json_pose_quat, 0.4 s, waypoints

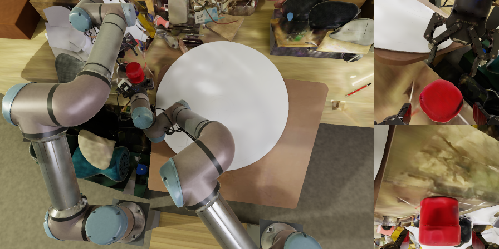R 624 379 73, 82 39 -43, -43 90 0, 88. L 696 420 124, -29 -29 -91, -71 71 0, 88. Camera 82 0 982, 35 11 -93, 13 -99 -7
{"right": {"position": [0.624, 0.379, 0.073], "rotation": [0.522, -0.185, 0.825, 0.116], "gripper": 0.088}, "left": {"position": [0.696, 0.420, 0.124], "rotation": [0.191, 0.373, -0.904, 0.080], "gripper": 0.088}}

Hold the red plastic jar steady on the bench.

{"right": {"position": [0.638, 0.386, 0.052], "rotation": [0.521, -0.184, 0.825, 0.116]}, "left": {"position": [0.701, 0.420, 0.110], "rotation": [0.192, 0.374, -0.904, 0.080]}}
